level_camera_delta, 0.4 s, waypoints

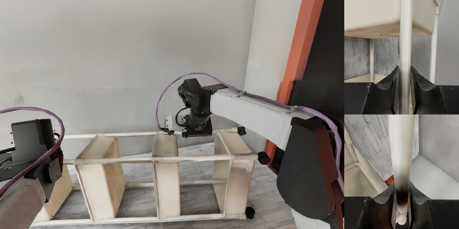R 107 317 542, -1 77 63, -2 -63 77, 14. L -367 302 380, -72 39 58, -2 -84 54, 15. Camera 567, -2 40 92, 100 4 0

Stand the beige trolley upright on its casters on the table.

R507440492508513523486 L503356540511514523485
